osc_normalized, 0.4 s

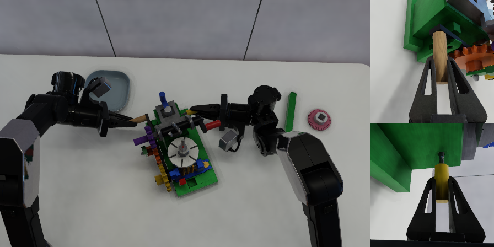R 442 -14 72, 10 99 -8, 16 6 98, 15. L 401 155 78, 5 -92 -39, -73 -30 62, 15. Camera 71 4 894, 38 1 -93, 3 -100 0

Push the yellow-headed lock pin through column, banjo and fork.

[-0.010, 0.021, 0.002, 0.000, 0.000, 0.000, 1.00, 0.000, 0.000, -0.013, 0.008, 0.010, 0.003, 1.00]
